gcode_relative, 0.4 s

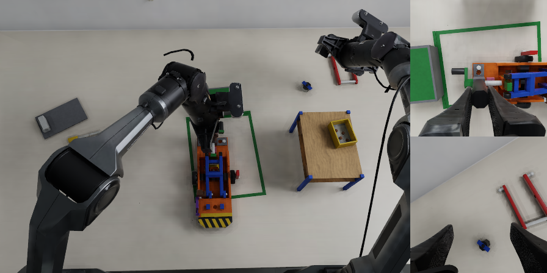R 552 -343 114, 56 17 -81, -28 -88 -38, 78. L 354 -24 100, 0 -26 -97, -100 -2 0, 22. Camera 3 3 850, 41 -1 -91, -2 -100 0

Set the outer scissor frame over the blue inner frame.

T1 G91 G1 X-0.1 Y-33.9 Z-33.8 A-10.0 B2.1 C8.5 S78.9
T2 G91 G1 X0.0 Y0.0 Z0.0 A0.0 B0.0 C0.0 S0.0
